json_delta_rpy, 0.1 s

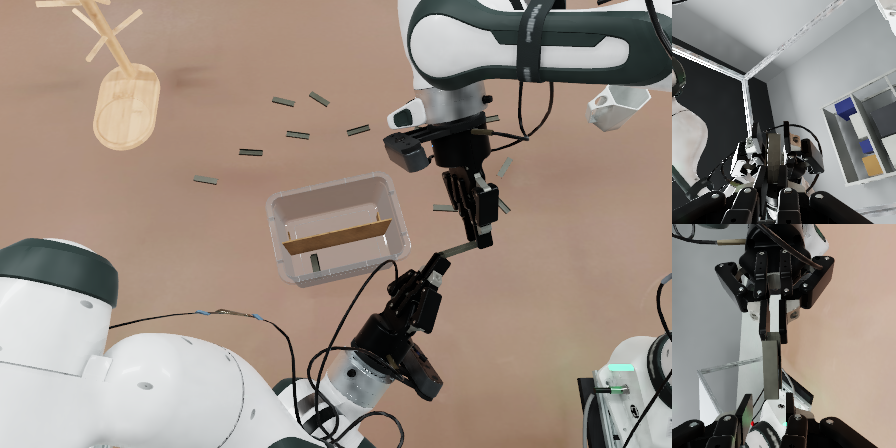R 167 -176 306, -74 -25 -62, 60 17 -78, 31. L 132 -119 285, 71 -56 42, 62 22 -76, 13. Camera -93 20 1037, 36 1 -93, -1 -100 -1

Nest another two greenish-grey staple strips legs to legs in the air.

{"right": {"position": {"x": -1.6, "y": 3.6, "z": -0.7}, "rotation": {"roll": 0.0, "pitch": 0.1, "yaw": 0.1}, "grip": 0.36}, "left": {"grip": 0.00}}
